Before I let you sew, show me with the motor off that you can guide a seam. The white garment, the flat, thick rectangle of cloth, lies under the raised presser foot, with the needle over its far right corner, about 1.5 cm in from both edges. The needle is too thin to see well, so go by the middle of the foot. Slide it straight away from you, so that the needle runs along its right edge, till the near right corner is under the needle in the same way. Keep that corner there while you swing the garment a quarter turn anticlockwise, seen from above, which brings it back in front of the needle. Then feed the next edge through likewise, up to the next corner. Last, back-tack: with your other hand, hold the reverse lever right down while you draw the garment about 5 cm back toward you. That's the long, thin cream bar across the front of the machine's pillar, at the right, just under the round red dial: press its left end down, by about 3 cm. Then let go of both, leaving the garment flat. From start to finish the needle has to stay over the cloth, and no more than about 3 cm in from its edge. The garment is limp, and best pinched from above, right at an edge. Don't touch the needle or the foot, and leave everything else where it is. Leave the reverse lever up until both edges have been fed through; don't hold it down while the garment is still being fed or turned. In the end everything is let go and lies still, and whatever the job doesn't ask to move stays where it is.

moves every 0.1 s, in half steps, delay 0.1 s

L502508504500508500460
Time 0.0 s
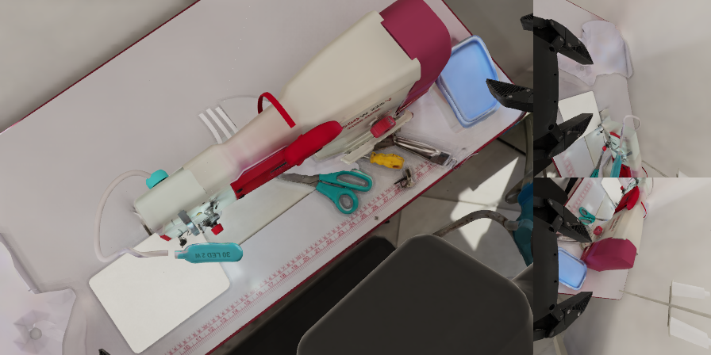C579 R583722342430558542551499586108e637688229 L430721230470556577593501535108e515688131

L505516508498518500460
L507534514496532500460e425468457
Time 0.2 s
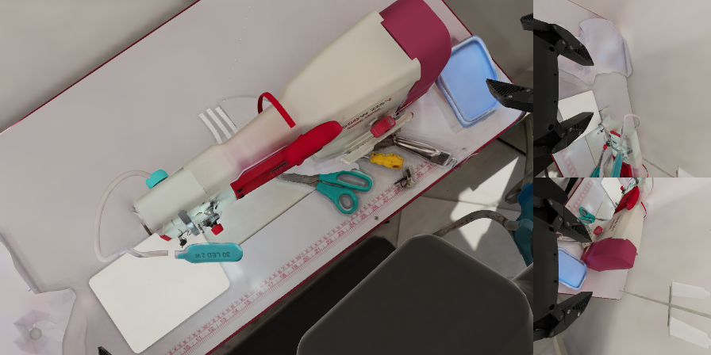C579 R583722342430558542551499586108e637688229 L430723231475556579595502530089e511687129

L509544519494542502471e403466456
L513556517492548501487
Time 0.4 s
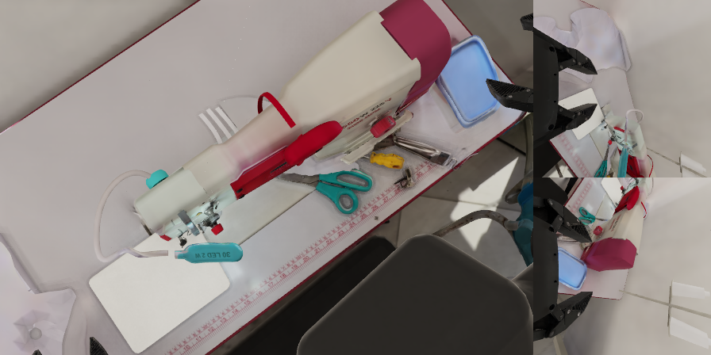C579 R583722342430558542551499586108e637688229 L431726233486557581599503515065e503684126

L515556519494550500495
L509556521494552502500
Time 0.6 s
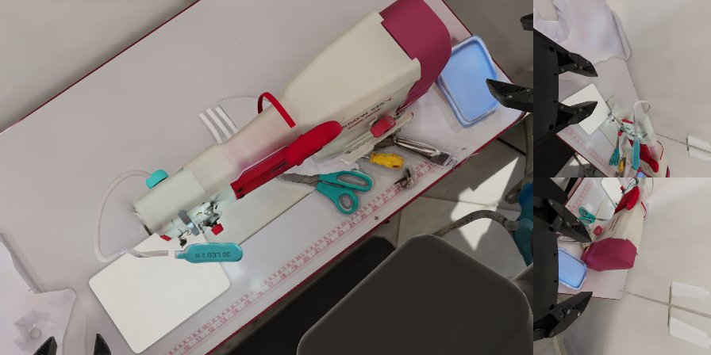C579 R583722342430558542551499586108e637688229 L433732235501559581600503496061e492683124

L509556521494552502500
L508554524494552502500
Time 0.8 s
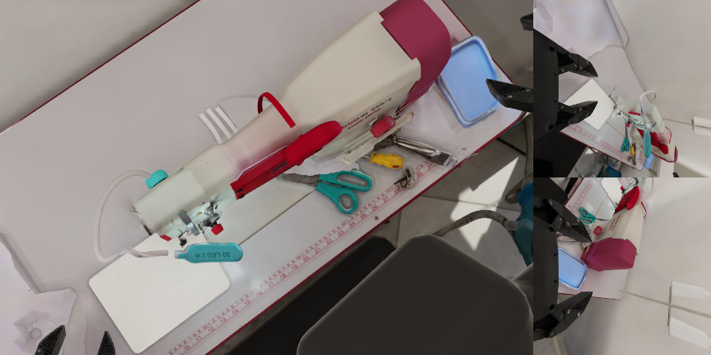C579 R583722342430558542551499586108e637688229 L434737238516560578597504477061e481683125

L508554524494550502500
L508552524494550502500
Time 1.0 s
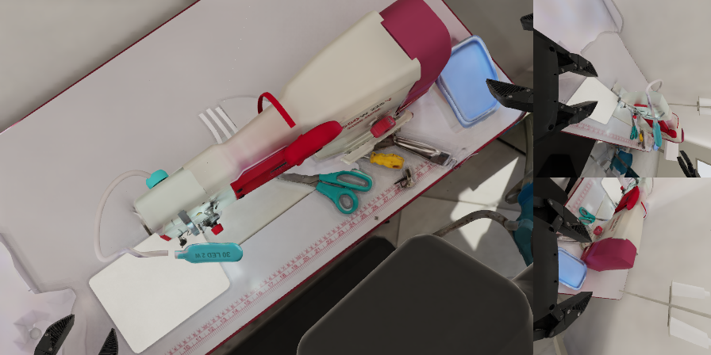C579 R583722342430558542551499586108e637688229 L435743240529562573591504459061e469683128

L507552522494552502500
L505552522494552502500
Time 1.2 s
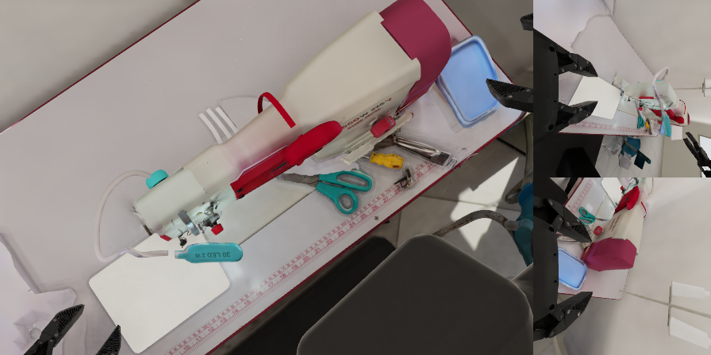C579 R583722342430558542551499586108e637688229 L437748242542563565582504443061e459683134

L505554522494552502500
L506552524494552504500
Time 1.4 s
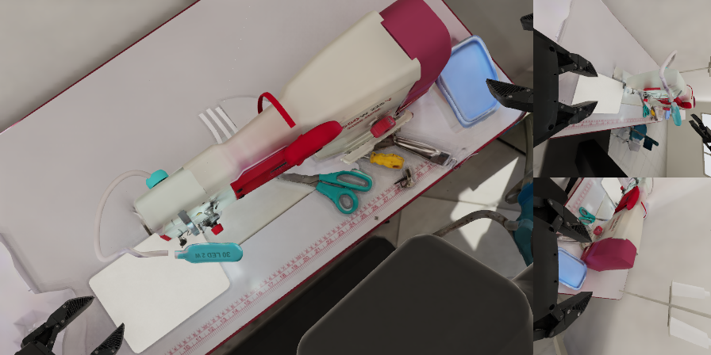C579 R583722342430558542551499586108e637688229 L438753243554565554569502428061e450685141

L504550526494550504500
L502542528498544502500
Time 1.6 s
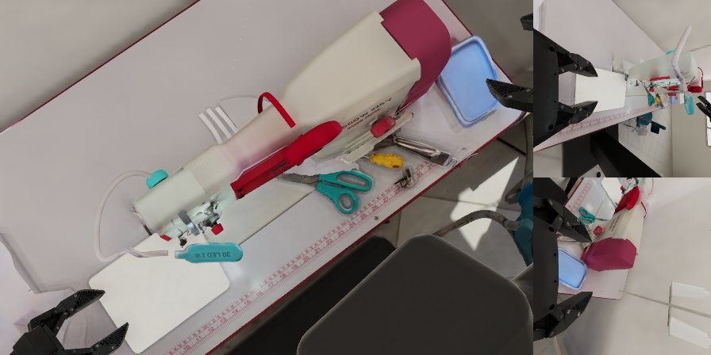C579 R583722342430558542551499586108e637688229 L440760245563567539551501414061e444690153

L500536528498538502500
L497526522498528502500
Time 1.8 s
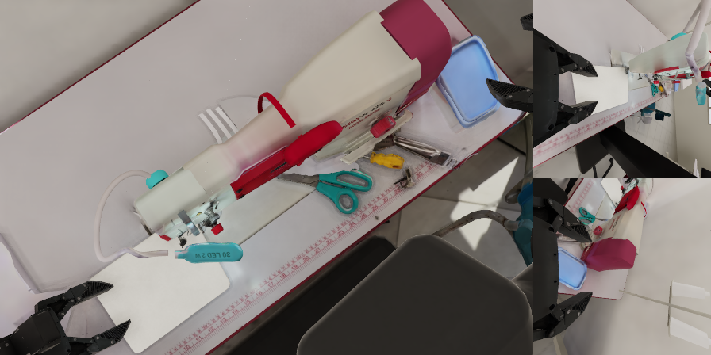C579 R583722342430558542551499586108e637688229 L440763246567568531542500409061e443693160

L497516518500520502500
L499508508500508502500
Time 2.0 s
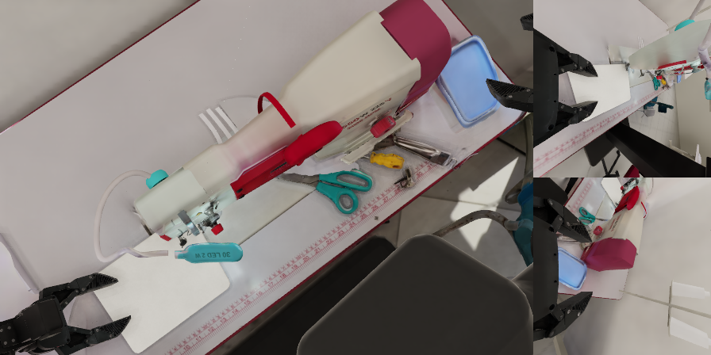C579 R583722342430558542551499586108e637688229 L440765248569568526535500406061e442696165

L498502506
hold
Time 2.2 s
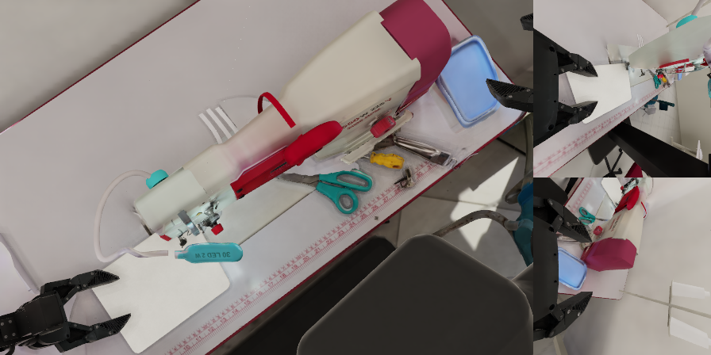C579 R583722342430558542551499586108e637688229 L440765248568568526535500406061e442696167

hold
hold
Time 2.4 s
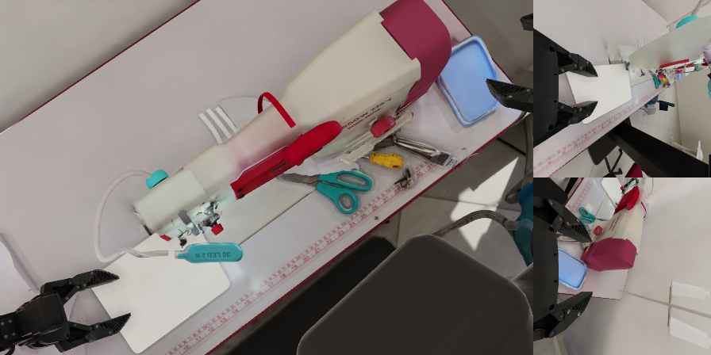C579 R583722342430558542551499586108e637688229 L440765248568568526535500406061e442696167

L505514510500506502500
L511528519498512504500
L511528517500508502500
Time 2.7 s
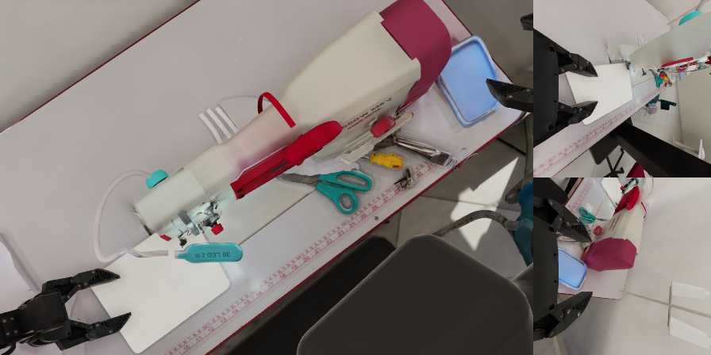C579 R583722342430558542551499586108e637688229 L441768250568570522531500405061e442697170

L503522510
L498520500e491496513
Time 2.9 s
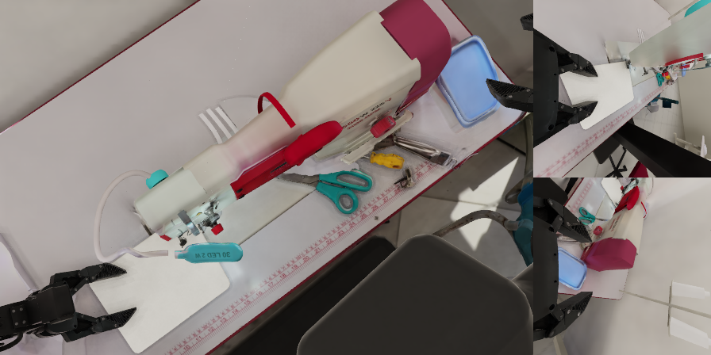C579 R583722342430558542551499586108e637688229 L441771251568570522530501405061e442698172

L500518502e489494513
L498512498
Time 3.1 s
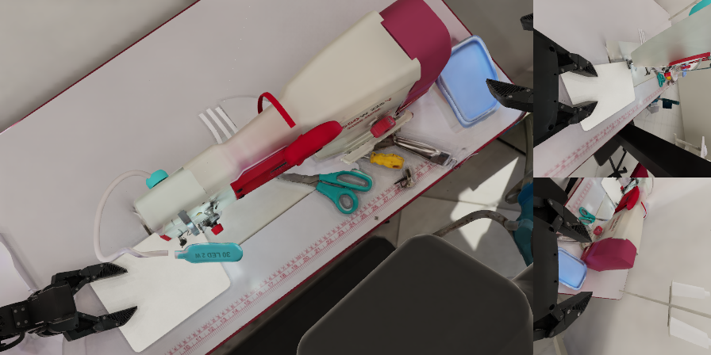C579 R583722342430558542551499586108e637688229 L441772251569569522530502404061e441698173

L500508496
L494508504
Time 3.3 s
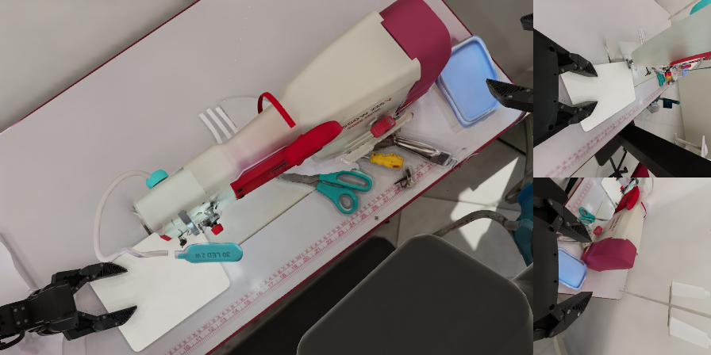C579 R583722342430558542551499586108e637688229 L441772251569569522529502404061e441698174

L491508511496500502500
L482508525496500506500
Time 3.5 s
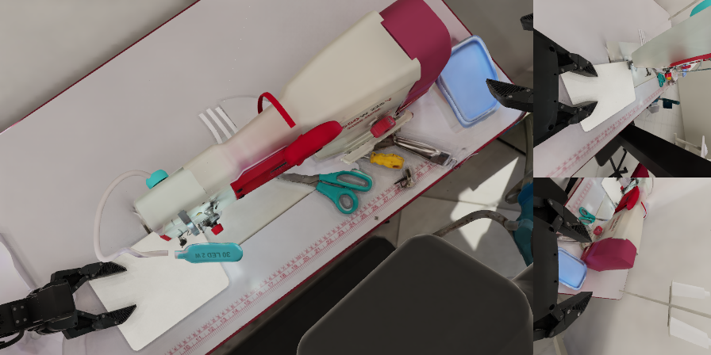C579 R583722342430558542551499586108e637688229 L440772253568569522529501404061e441698175

L476508536495498508500
L471508544495498508500
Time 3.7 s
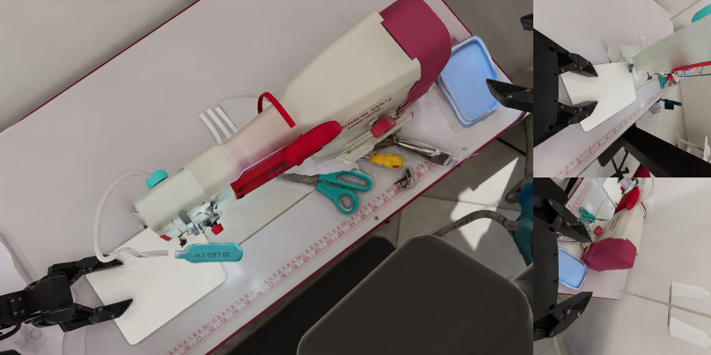C579 R583722342430558542551499586108e637688229 L438772257566571522530501405061e440698179

L471508544497498508500
L469510546497498508500
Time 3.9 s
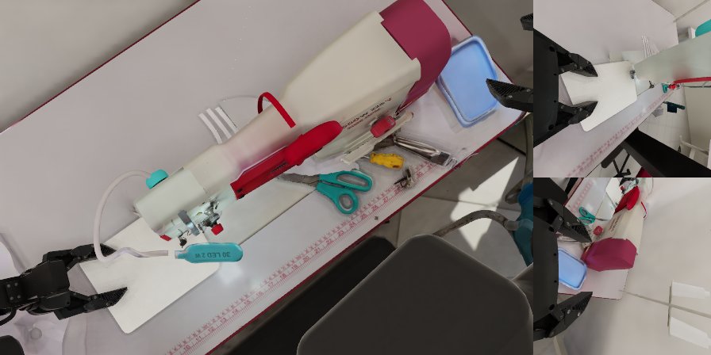C579 R583722342430558542551499586108e637688229 L435772262565573521530502405061e439698184

L469510544495498508500e486488557
L471508544495498508500e486484557
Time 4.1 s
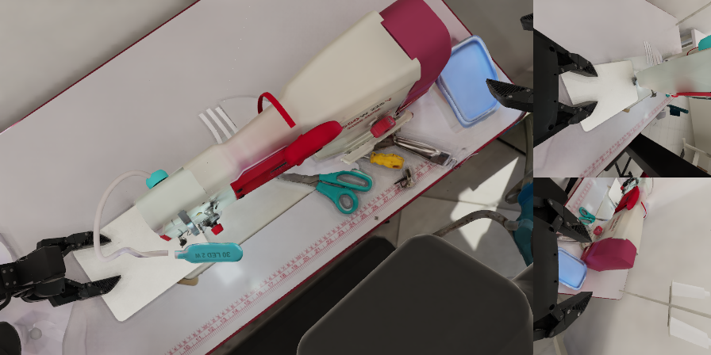C579 R583722342430558542551499586108e637688229 L432772267563575521530502405061e438697189

L469508544495498508500
L473510540495500508500
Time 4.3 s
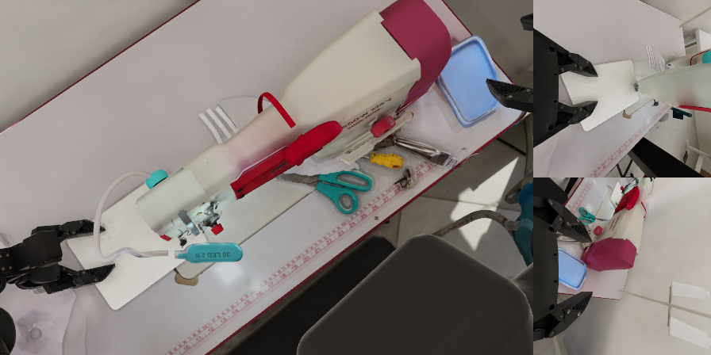C579 R583722342430558542551499586108e637688229 L429772271560577521531501405061e437696195

L476510534497500508500
L483510521496498506500
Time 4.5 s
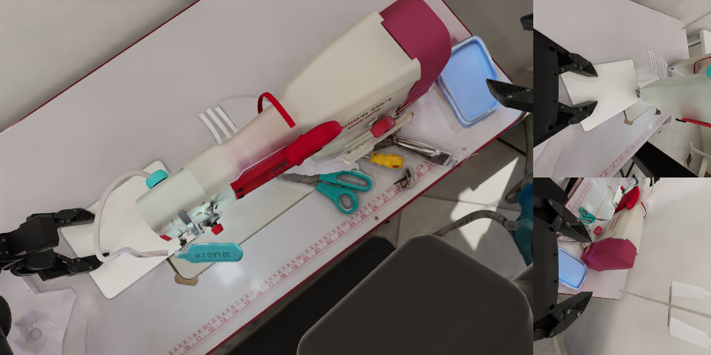C579 R583722342430558542551499586108e637688229 L427772275559579520530502405061e437694200

L487508515
L492508505
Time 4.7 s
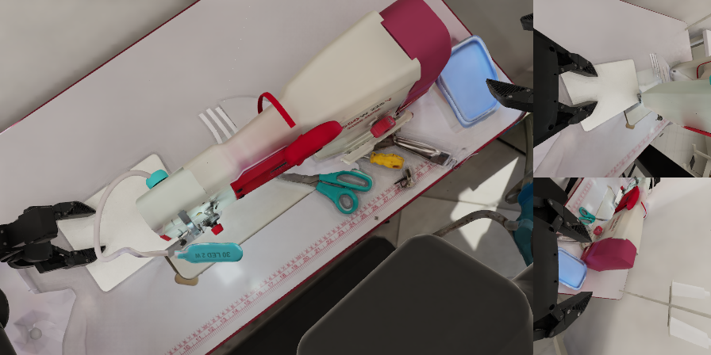C579 R583722342430558542551499586108e637688229 L425772278558579520531501405061e436693204

L498508498
L500508494
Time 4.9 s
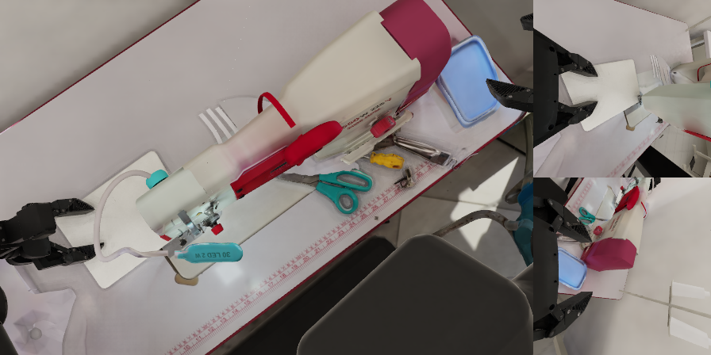C579 R583722342430558542551499586108e637688229 L425772278558579520531501405061e436693204

L500508494
L500508494
L500508494
L500508494
L500508494
L500508494
L500508494
L500508494
L500508494
L500508494
L503508482498492500500
L504508468498484498500
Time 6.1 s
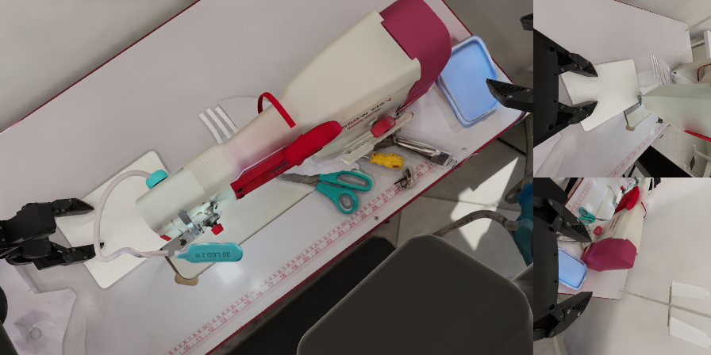C579 R583722342430558542551499586108e637688229 L425772278557580522534502406061e436694201

L514508445500474494500
L522508432501466492500
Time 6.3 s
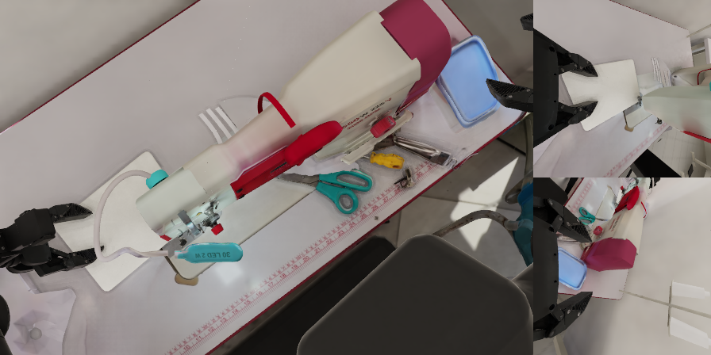C579 R583722342430558542551499586108e637688229 L425772274556578528543502410061e437696191

L527510426501464492500
L532510430500466494500
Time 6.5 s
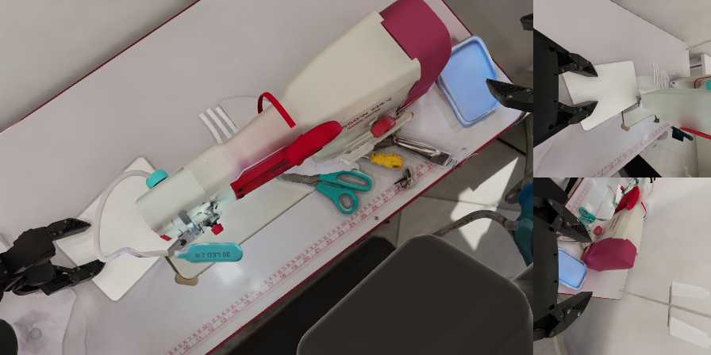C579 R583722342430558542551499586108e637688229 L427772268553576537555502416061e439696178

L536510434500466494500
L538510437501466492500
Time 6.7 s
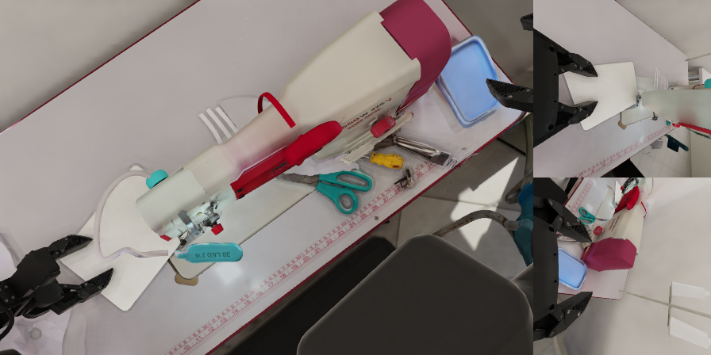C579 R583722342430558542551499586108e637688229 L429771263549575545565502424061e441695166

L540510441501466492500
L542510443502464494500
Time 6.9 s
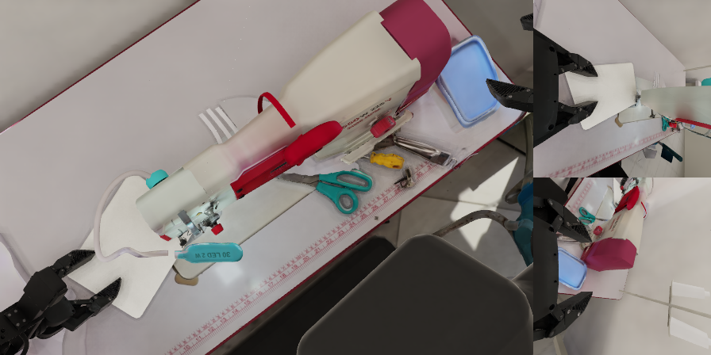C579 R583722342430558542551499586108e637688229 L432771259545573552575502434061e444693156

L547510445502464494500
L551510445502464494500
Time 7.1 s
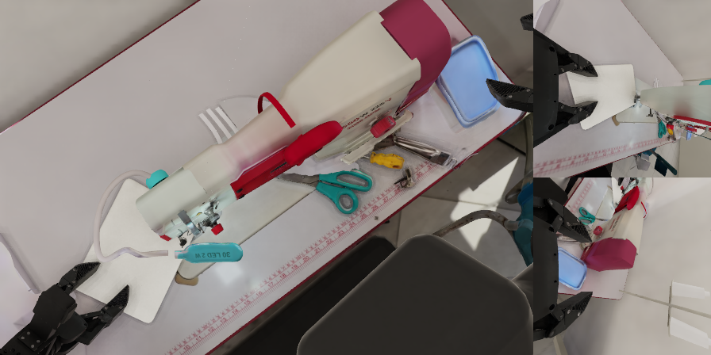C579 R583722342430558542551499586108e637688229 L436771254536570561585503448061e450689146

L545510453502470494500
L541510459502478494500
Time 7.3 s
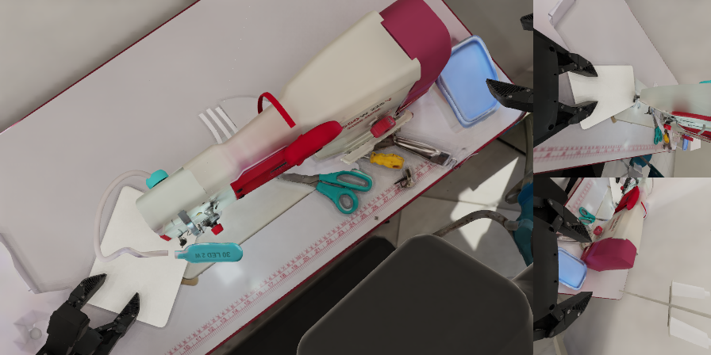C579 R583722342430558542551499586108e637688229 L440771251532569565589502455061e453688141

L522510475500488496500
L513508485e517504491
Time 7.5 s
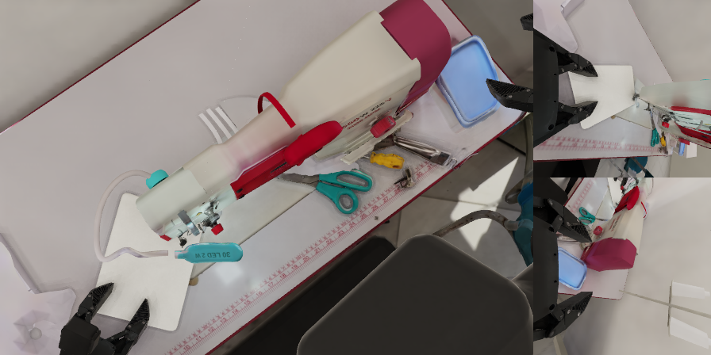C579 R583722342430558542551499586108e637688229 L442772249529568567591502459061e456687138

L503508492
L503508492
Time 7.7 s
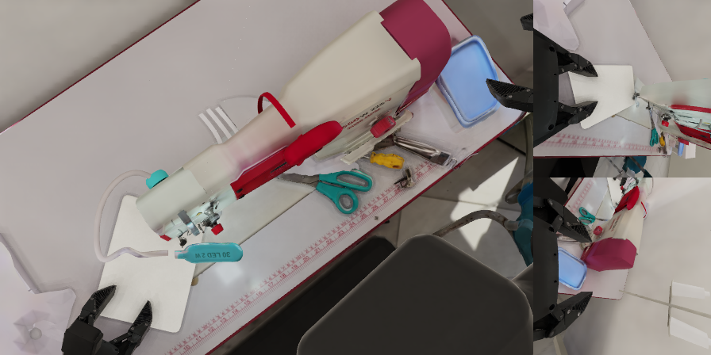C579 R583722342430558542551499586108e637688229 L442771249529568567591501459061e457687138

L503508492
L503508492
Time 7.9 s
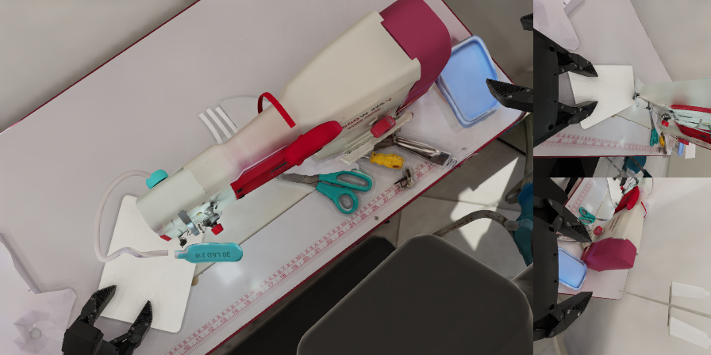C579 R583722342430558542551499586108e637688229 L442772249529568567591501459061e458688137

L502508494
L502508494
L502508494
L502506494
L502506494
L502508494
L502508494
L502508494
L502506494
L502506494
R494502474500504500460 L509506487498490498500
R487502451498508498460 L517506481500480498500
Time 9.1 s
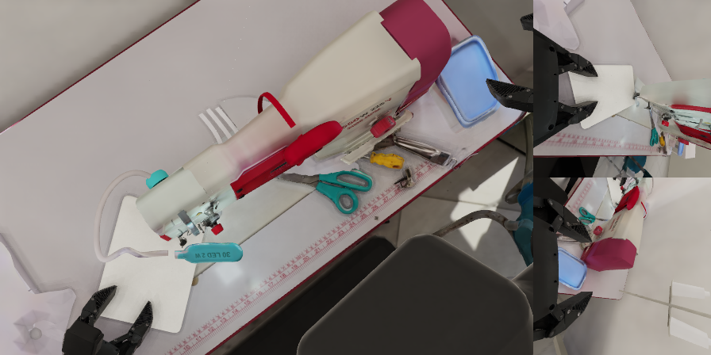C579 R583722341430557543552499586104e636688227 L442772249527568568592501462061e459687136

R463510418496514498460 L530506474504470496500
R443518399498516498460e473420388 L540508467506462496500
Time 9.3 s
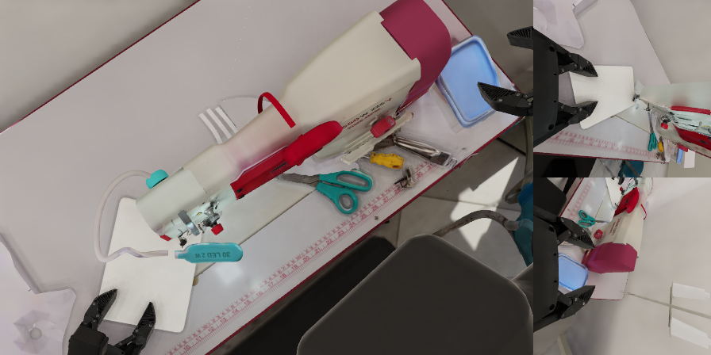C579 R580722334433559546556499583071e633684218 L444771247520566572596502471061e465687133

R423524391496518498473e508364403 L548508467506460496500
R421534387490516497483 L548508467504460496500
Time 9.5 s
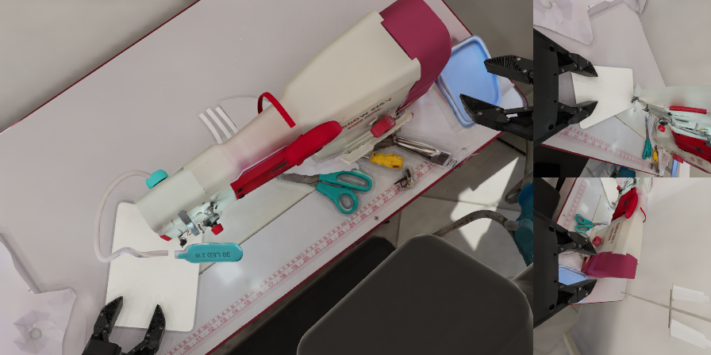C579 R571725323439559552563497577049e633671207 L449771244507563577599502490061e477687128

R409538390490514499493 L552506471504460496500
R403538402492516499500e505430480 L558506472506460498500
